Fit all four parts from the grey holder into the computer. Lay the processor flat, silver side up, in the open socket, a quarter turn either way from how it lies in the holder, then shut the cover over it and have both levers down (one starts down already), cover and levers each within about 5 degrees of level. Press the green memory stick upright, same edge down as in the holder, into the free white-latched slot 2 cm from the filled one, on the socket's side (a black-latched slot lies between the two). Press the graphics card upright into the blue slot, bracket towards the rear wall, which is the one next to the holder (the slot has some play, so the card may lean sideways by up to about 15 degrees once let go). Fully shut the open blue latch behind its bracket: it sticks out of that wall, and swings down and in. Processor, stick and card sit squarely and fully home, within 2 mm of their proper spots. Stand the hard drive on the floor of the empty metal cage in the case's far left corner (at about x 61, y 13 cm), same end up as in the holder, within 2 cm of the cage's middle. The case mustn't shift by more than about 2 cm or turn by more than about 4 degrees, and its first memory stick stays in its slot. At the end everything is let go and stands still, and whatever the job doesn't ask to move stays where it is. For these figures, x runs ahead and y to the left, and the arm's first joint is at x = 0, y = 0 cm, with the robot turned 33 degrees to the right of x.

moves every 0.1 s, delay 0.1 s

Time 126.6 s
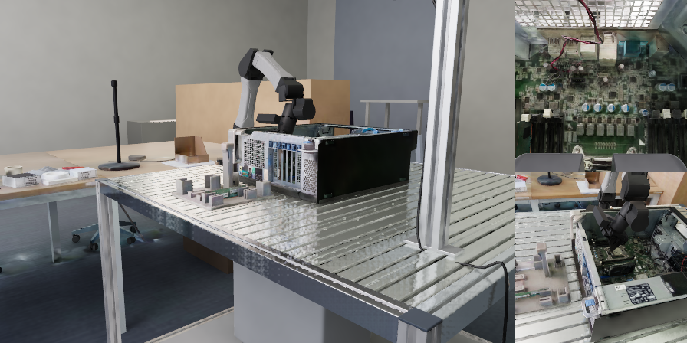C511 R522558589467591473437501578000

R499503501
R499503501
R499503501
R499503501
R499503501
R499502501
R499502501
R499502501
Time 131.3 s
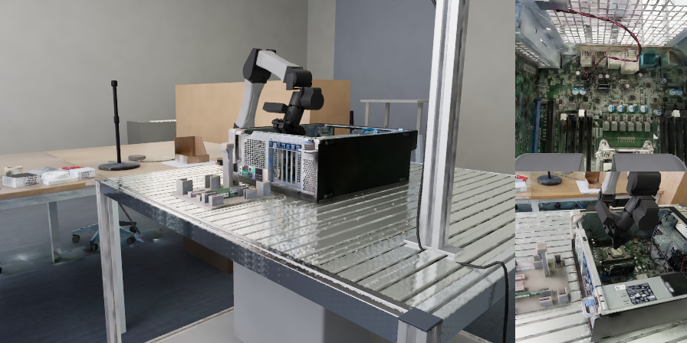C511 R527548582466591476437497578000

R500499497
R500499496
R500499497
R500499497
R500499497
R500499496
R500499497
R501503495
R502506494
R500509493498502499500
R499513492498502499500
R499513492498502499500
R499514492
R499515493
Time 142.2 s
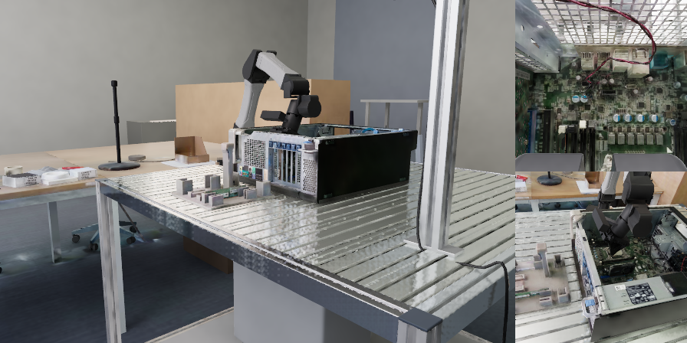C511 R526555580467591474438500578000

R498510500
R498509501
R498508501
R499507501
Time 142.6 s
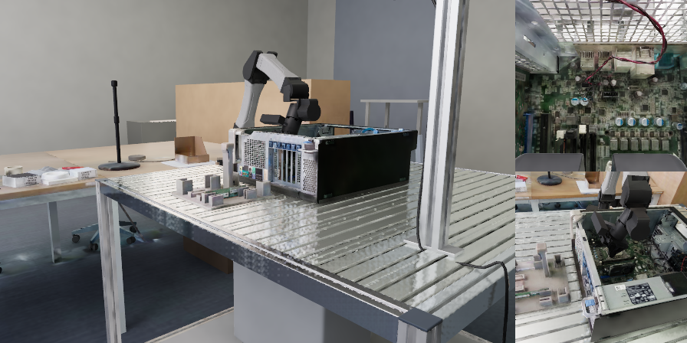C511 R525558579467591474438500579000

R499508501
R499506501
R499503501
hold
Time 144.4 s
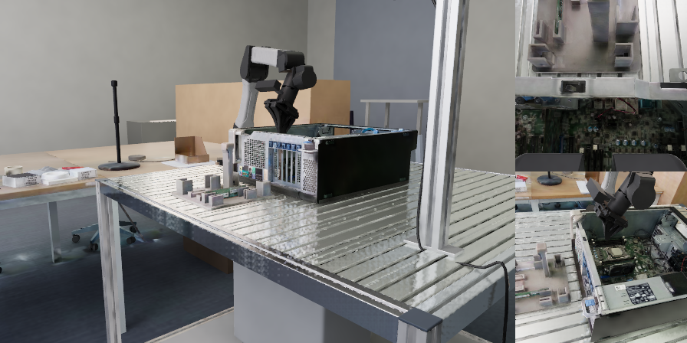C511 R518531571462586466437503578000

R472458464488497507500
R475470468491498507500
R478482464493498507500
R479491462494499507500
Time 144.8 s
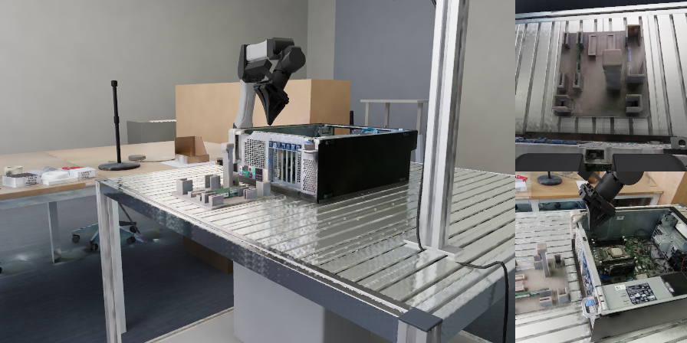C511 R508520560458579456436509577000

R479494462495499507500
R481500463496500506500
R483503463496500506500
R485506464496501506500
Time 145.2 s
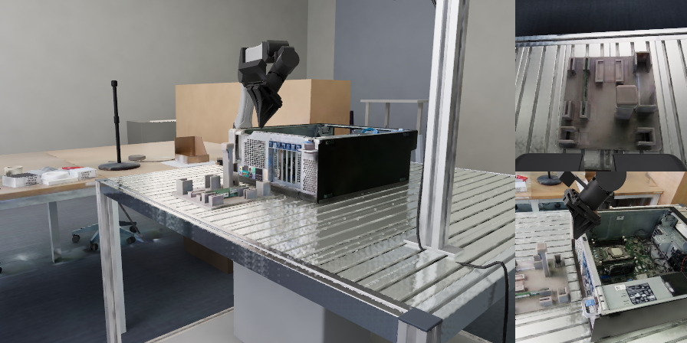C511 R502522547452575453436507577000

R486510466497501506500
R486512465497501505500
R486512466497501505500
R486513467497501505500
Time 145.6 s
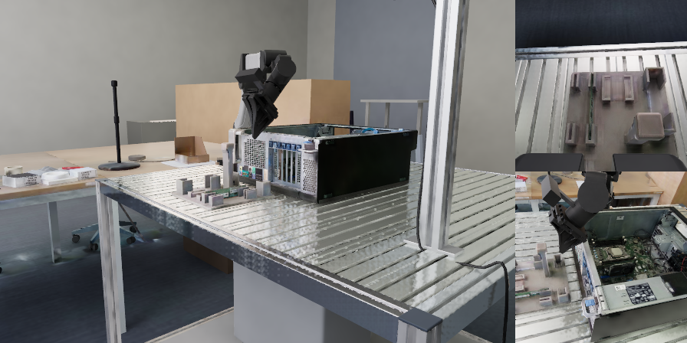C511 R497530536448571453437505578000

R486514467496501505500
R487514468496501505500
R486517470497501505500
R486518470497501505500
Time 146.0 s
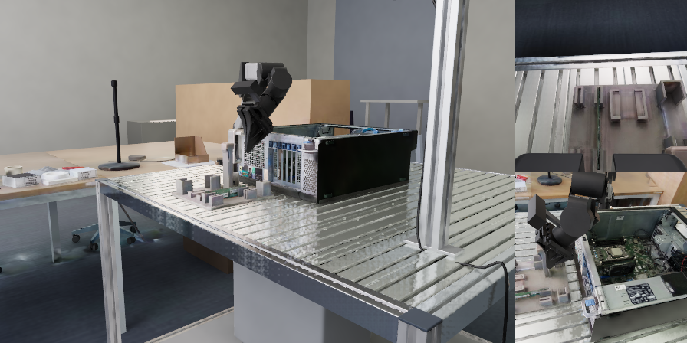C511 R492538526444568453438503578000

R487516473496501504500
R491508481497501503500
R492505485497500503500
R494502485496500502500
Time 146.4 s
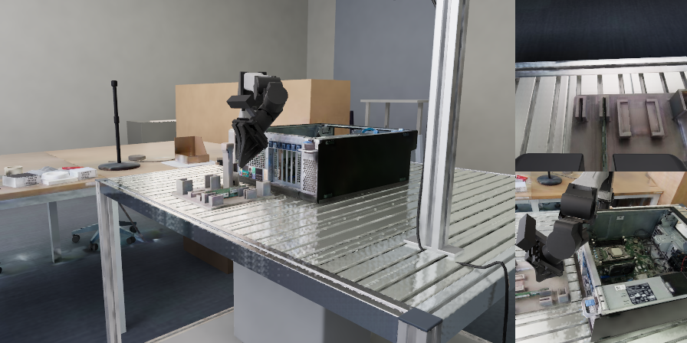C511 R488547519441566453439501579000

R493503486497500502500
R493506489
R494505489
R496502490497500501500
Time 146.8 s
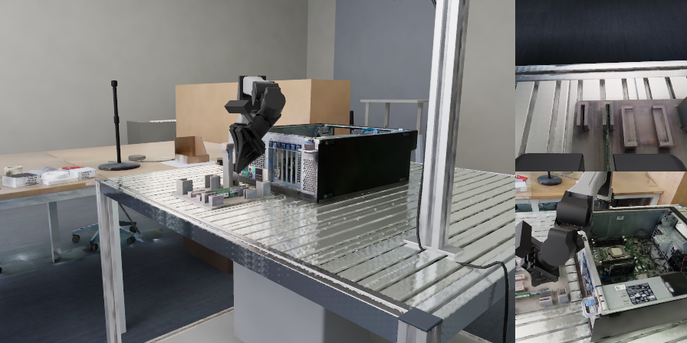C511 R486551516440564453439500579000

R498498490496500501500
R498498492497501501500
R497502494
R497503493
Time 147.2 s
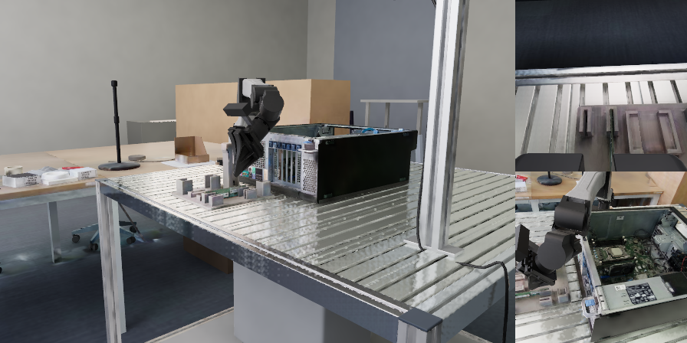C511 R485552513439563452439502579000

R497500496
R498495497
R499492497
R500492497
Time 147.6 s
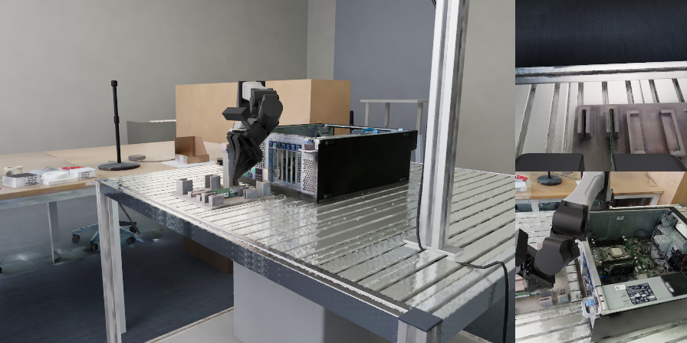C511 R484555513439563452439501580000

R501492497
R500492497
R500493497
R501496498
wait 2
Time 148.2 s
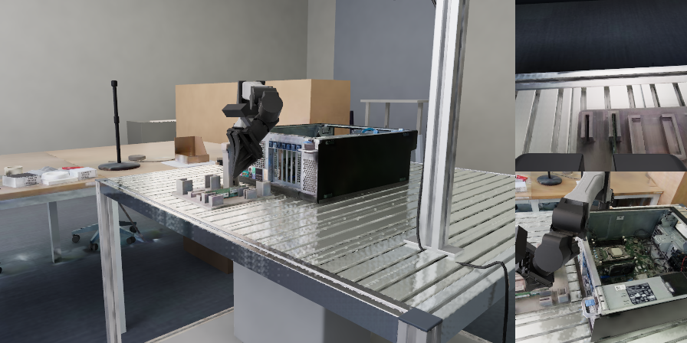C511 R484552512438562451440503580000

R500504501
R501503501
R501503501
R501502501
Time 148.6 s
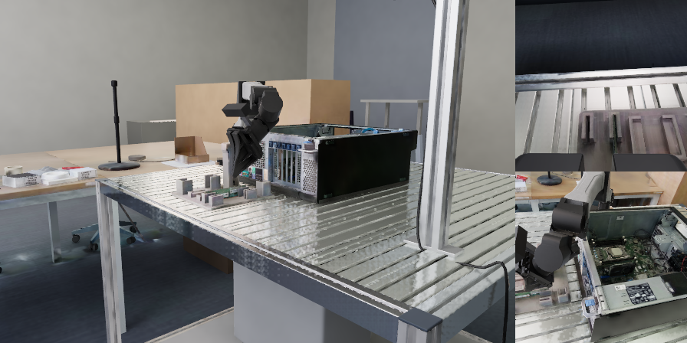C511 R484552512438562451440503580000

R501502501
hold
R501502501
hold
R500502501500499500528
R500501501500499500528
R500499502501500500521
R501488499
R501486495496500499500
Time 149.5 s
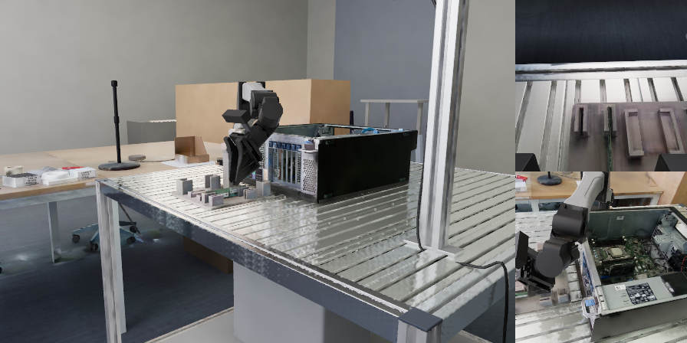C511 R484556513438563453439499580028

R501490495496500499500
R501492497
R501493499
R492495500500499498500
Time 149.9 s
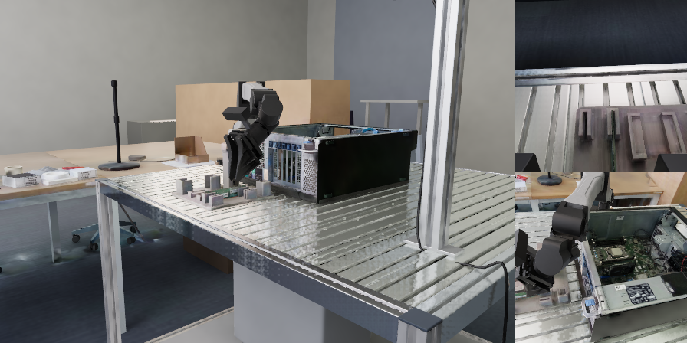C511 R484555512438562452439501580028

R484495501502499496500
R480501502503499495500
R478505502504499495500
R487509501502499496500
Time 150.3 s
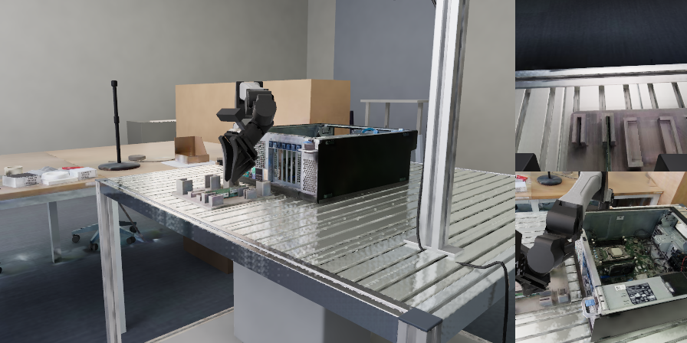C511 R480556512440565453440501580028

R497512501501498497500
R502514503502498498500
R504510504502498498500
R503505502
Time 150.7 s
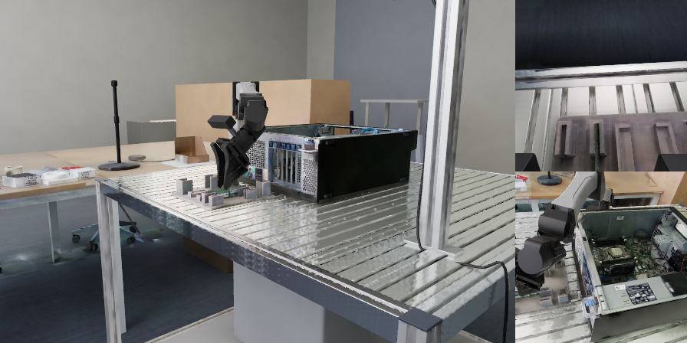C511 R476560512441566454440502580028

R503505502
R503503502
R503501501
R502502501
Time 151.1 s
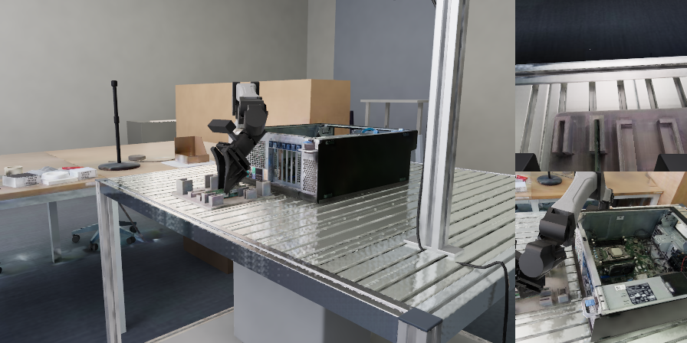C511 R476563512441566454440502580028

R502502503
R502500503
R502497502
R502496501
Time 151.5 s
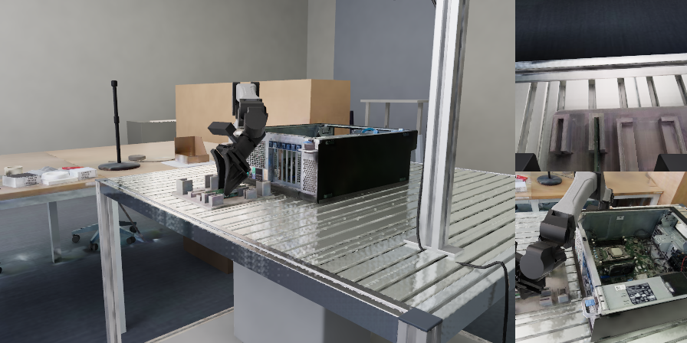C511 R476564512441567454440502580028

R502496501
R503496501
R502496501
R501496501
R501497500
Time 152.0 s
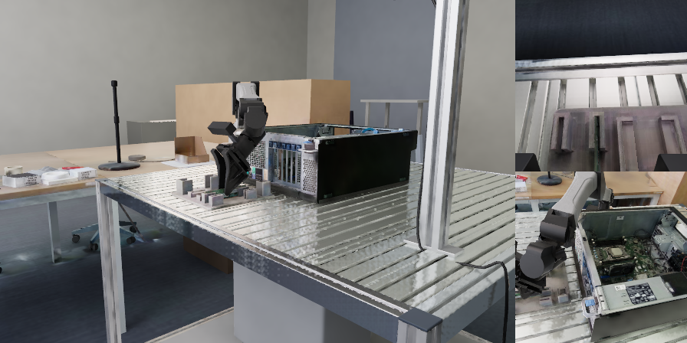C511 R477564513442567454439502580028

hold
hold
hold
R500501500501500500472
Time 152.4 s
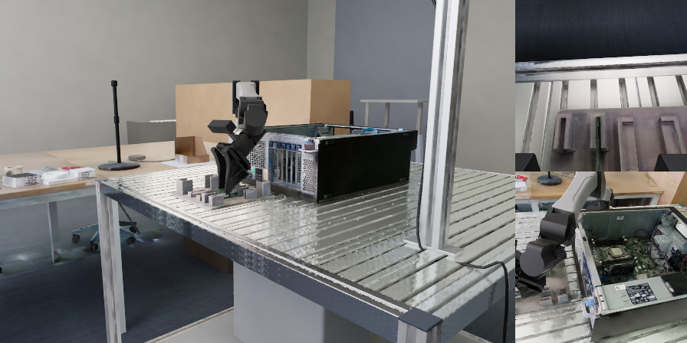C511 R477563513442567454439503579028

R500501500501500500472
R500500500500500500487
hold
hold
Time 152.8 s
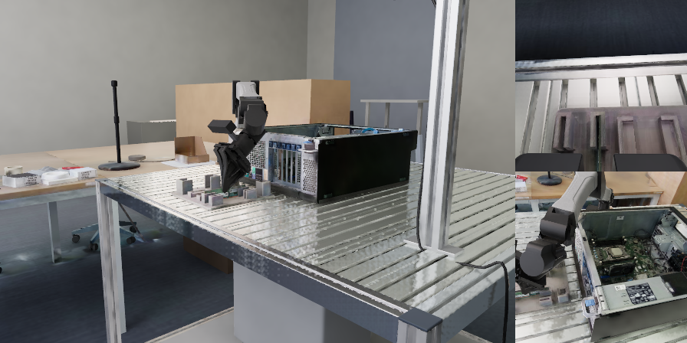C511 R477563513442568454439502579000

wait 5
R500494499
R500487500
R500478499
R500474498
R507464502
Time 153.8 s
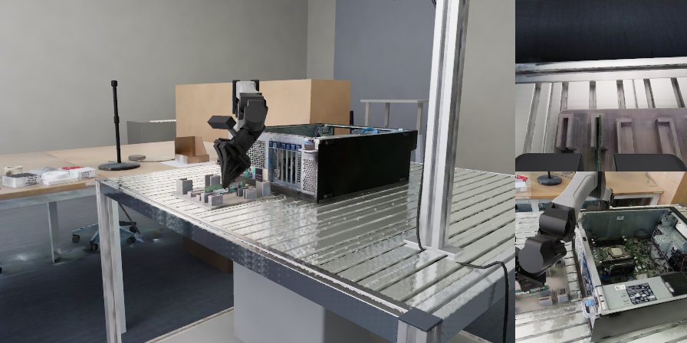C511 R477559513443568454439502579000

R514459508497499500500
R520452515496499500500
R525441523495499499500
R523433529494500498500
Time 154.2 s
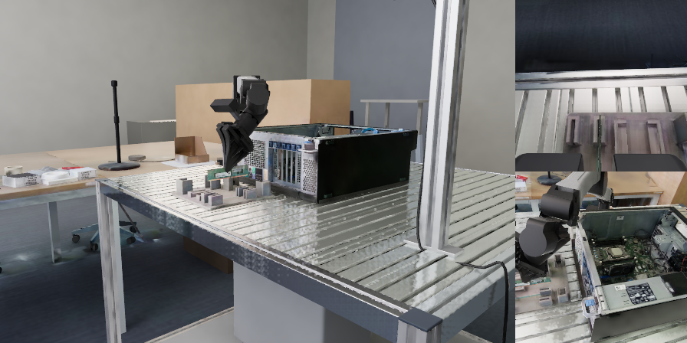C511 R480547516444568453438502578000

R518433532494501497500
R515440536495501497500
R516449538496502498500
R521464538498501498500
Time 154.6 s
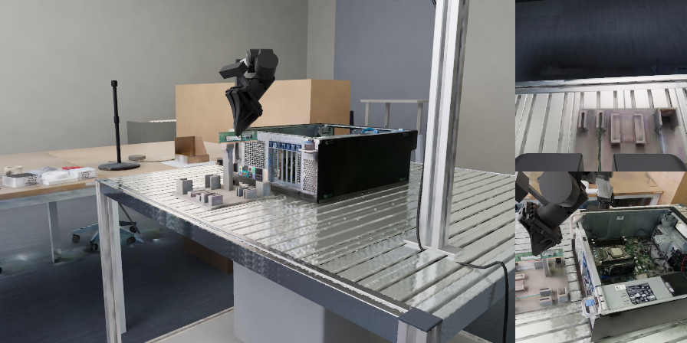C511 R486523526446566448436509577000

R525475535
R525482533499501498500
R525489533
R526492533499503499500
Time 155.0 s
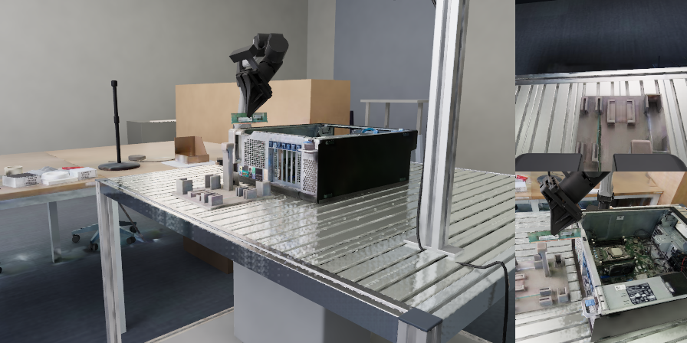C511 R494513538449567446435511575000

R527493534499503499500
R519495523498503499500
R518498523498503499500
R520500527499503500500
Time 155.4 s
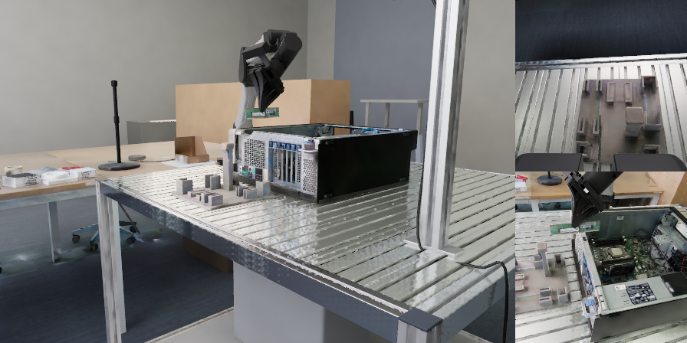C511 R503510547450567445435512575000

R525502532
R521500523
R520502522498503500500
R519506525499503500500
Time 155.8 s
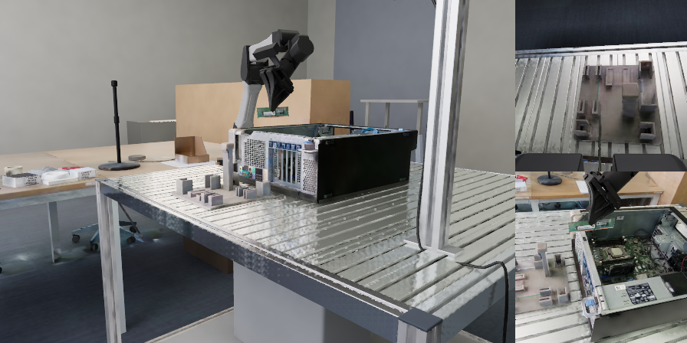C511 R511510555451568445434512574000

R523508531
R519506522
R518510520498503500500
R517516522499503500500
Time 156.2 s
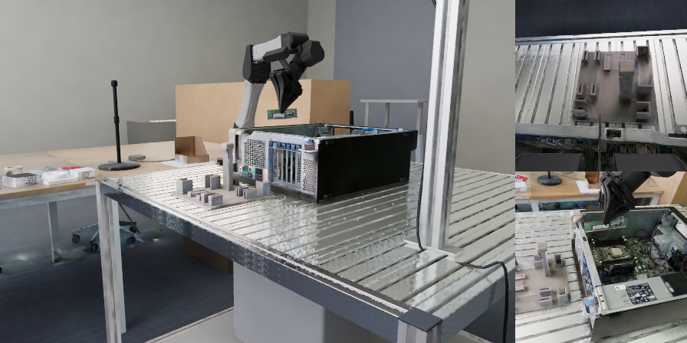C511 R519512563451568446433511574000

R521521527500503501500
R516515520
R514519517500504500500
R511526516501505501500
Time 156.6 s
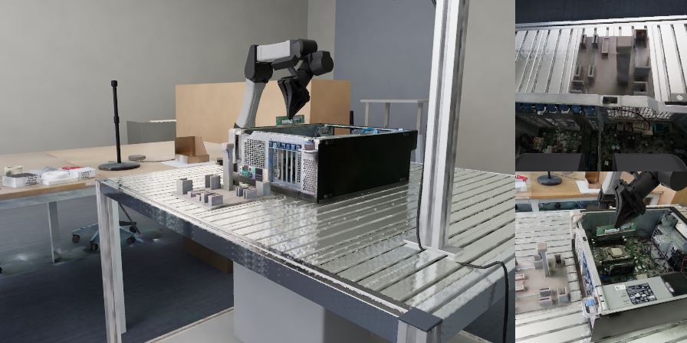C511 R526517570451569446433510574000

R513535520503505502500
R511528515502504502500
R510533513502504502500
R509541513504504503500
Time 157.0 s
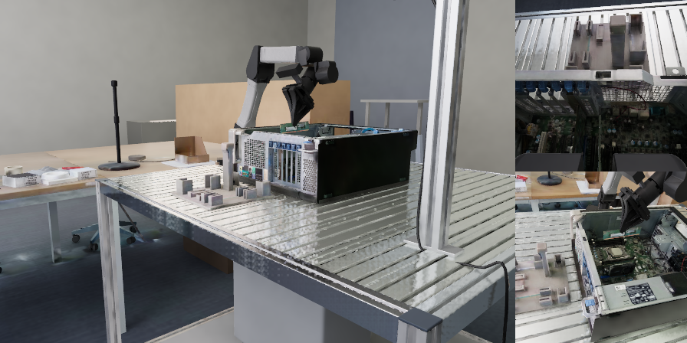C511 R530523575450570448435510575000

R511550515505504504500
R510541511504503503500
R507544508504503503500
R504544507504503503500
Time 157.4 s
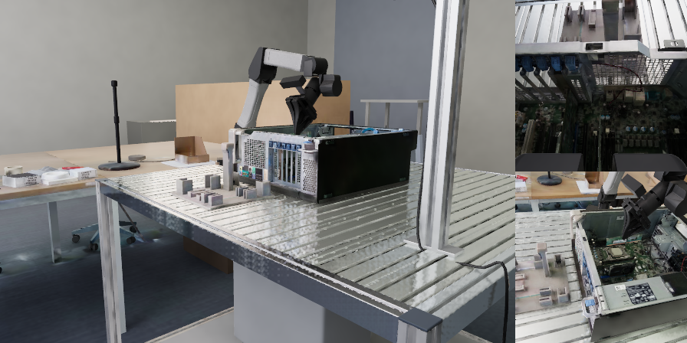C511 R532532579448570451437507577000

R503546508505503504500
R503542509505502504500
R501536506504502503500
R498532504504502503500
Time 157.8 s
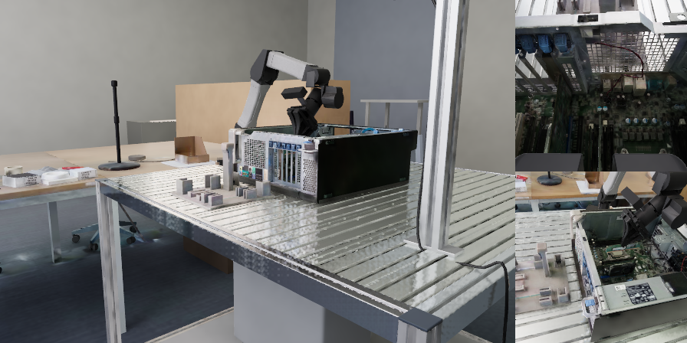C511 R533541580447570453438506578000

R497530503504502503500
R495530503504502503500
R495528503504502503500
R495526504504502503500
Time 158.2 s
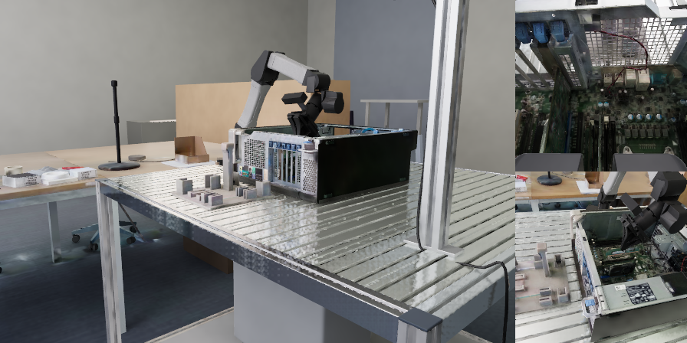C511 R533545579447570452438507578000

R495526504504501503500
R494527504504501503500
R494525504505501504500
R494521504505501504500
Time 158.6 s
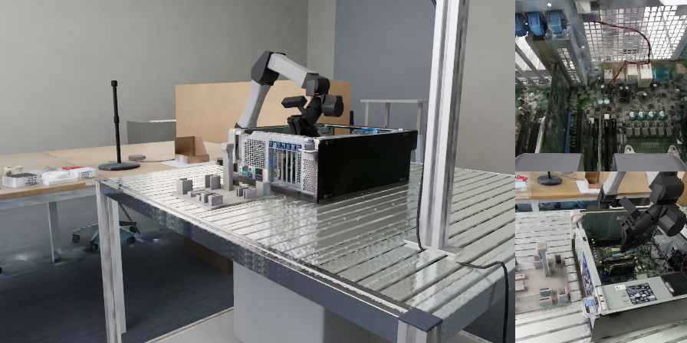C511 R533548579447570452438507578000

R494519503505501504500
R494519503505501504500
R494519503505501504500
R495518503504501504500
R495514503504501503500
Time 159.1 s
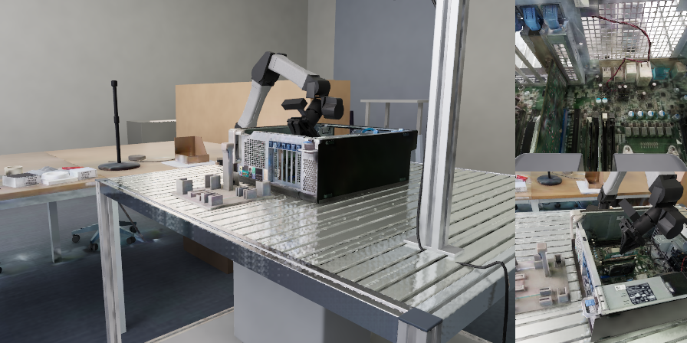C511 R533550579446570453438505579000

R497508503
R498503502
R499502502
R499501501
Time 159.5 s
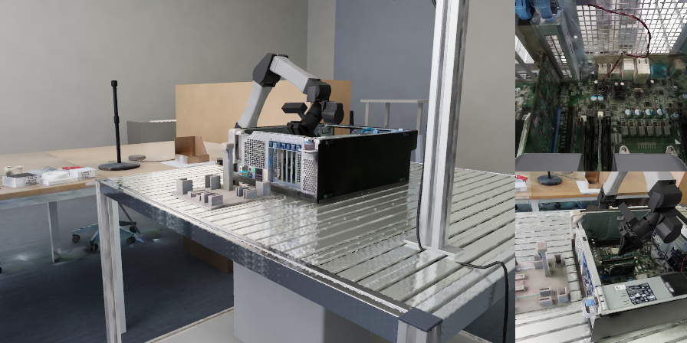C511 R532553580445570455439502579000

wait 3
R500503500
R500505501
R500507501
R501507500
R502506499
R502505499
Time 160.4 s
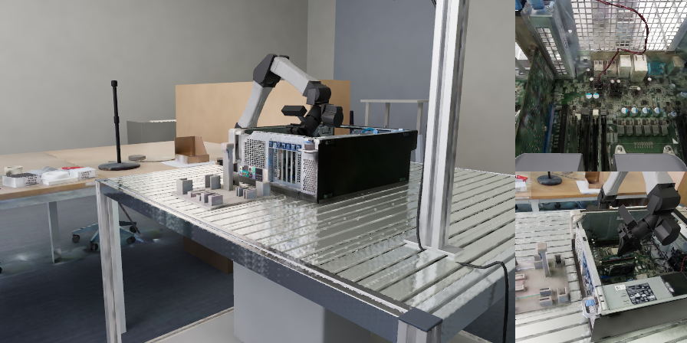C511 R531555581444570456439500579000

R503505500
R504506501
R504507501
R504507500
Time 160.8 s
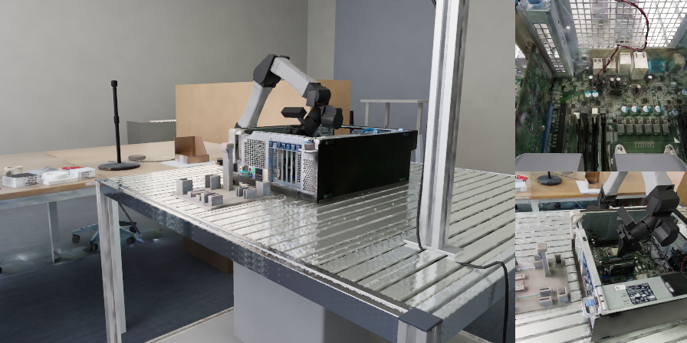C511 R531556581444570456439501579000

R504507500
R504507499
R504507499
R505507499
R504507498
R504507497
R504507497
R504507498
R504507498
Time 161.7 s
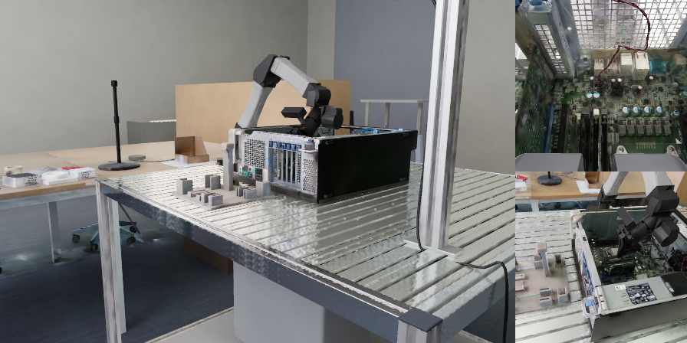C511 R531556580444570456439501579000

R504507498
R503506499
R503506500
R503506500
R503506500
R503506500
R503505500
R503505500
R503505500
R503505500
R503505500
R504505499
R504505499
R505505498
R505505498
R506505498
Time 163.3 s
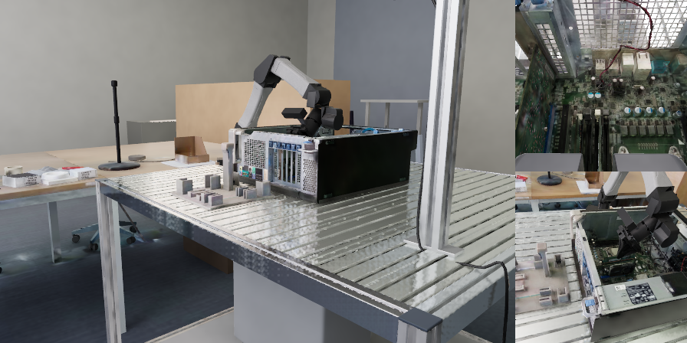C511 R532557580444569455439501579000

R505503498
R506502497
R506502497
R507502497
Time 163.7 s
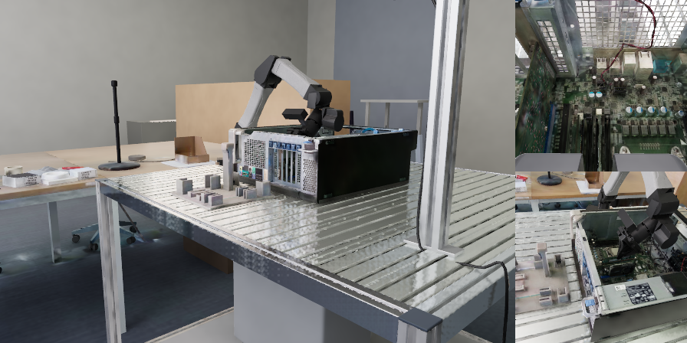C511 R532558580443569455439501579000

R507502496
R507502497
R507502497500501497500
R507502497500501497500
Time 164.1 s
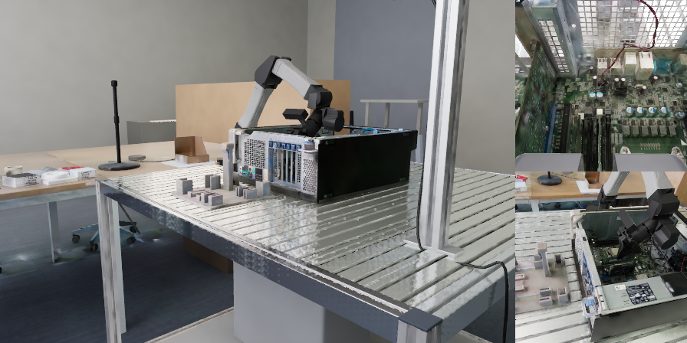C511 R532558580443569456439500579000

R507502497499501497500
R507502497499501497500
R507502497499501497500
R507502497499501497500
R507502497499501497500
R507502497499501497500
R507502497499501497500
R507502497499501497500
R507502497499501497500
R507502497499501497500
R507502497499501497500
R507502497499501497500
R507502497499501497500
R507502497499501497500
R507502497499501497500
R507502497499501497500
R507502497499501497500
R507502497499501497500
R507502497499501497500
R507502497499501497500
R507502497499501497500
R507502497499501497500
R507502497499501497500
R507502497499501497500
R507502497500501497500
R506501498499501497500
R505500499499501497500
R503499499499501497500
R502499500499501497500
R501499499499501497500
R501499499499501497500
R500499498499501497500
R499500498499501497500
R498500497499501497500
R497498497500501497500
R497497498
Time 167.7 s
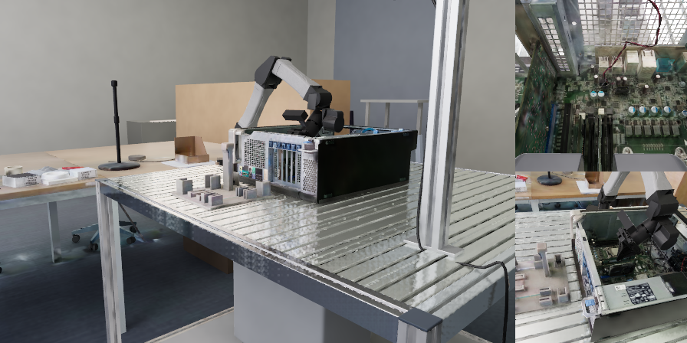C511 R532558579443569455439501579000

R497497498
R498497499
R498496499
R498496499
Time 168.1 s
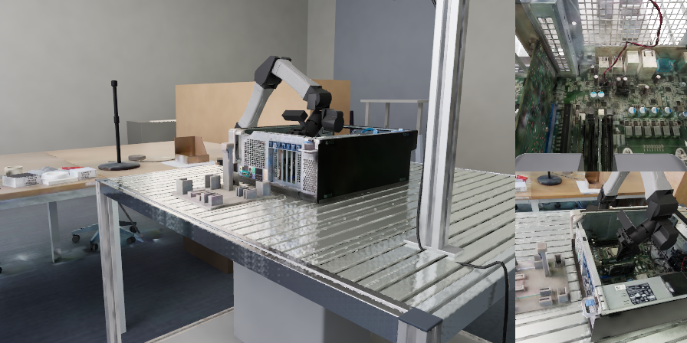C511 R532559579443570456439500579000

R498496499
R499496499
R499496500
R501494500
R501494500
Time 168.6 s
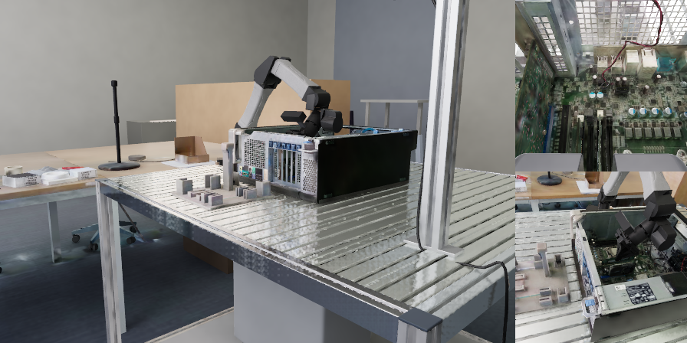C511 R531559579444571457439501579000

R501493500
R501493500
R501494500
R501494500
R501495499
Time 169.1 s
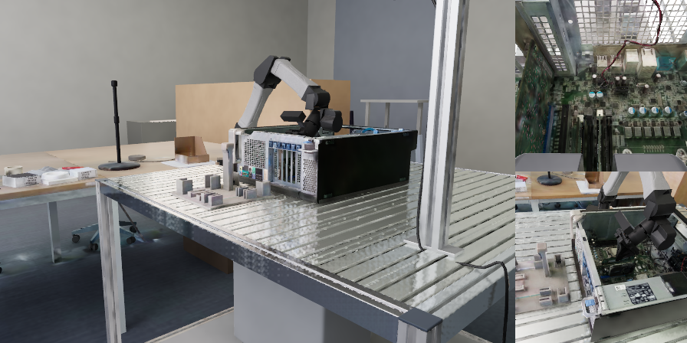C511 R531559579445571457439501580000

R501496499
R502497500
R502499502498498501500
R502500503
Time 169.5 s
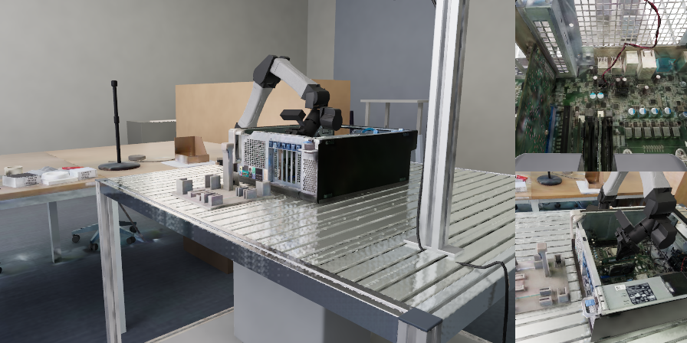C511 R531558579445571456439502580000

R500500504499498502500
R500502504499498503500
R500503503499498504500
R500504503499499504500
